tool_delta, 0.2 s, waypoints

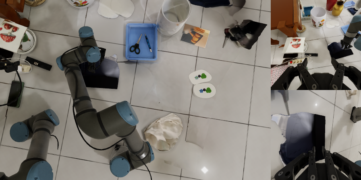R -272 1239 248, -3 87 -49, -6 -49 -87, 30. L -610 920 233, 14 88 45, 95 2 -31, 87. Camera 1342, 0 100 9, 100 0 0

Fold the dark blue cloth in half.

R500498505498500500501
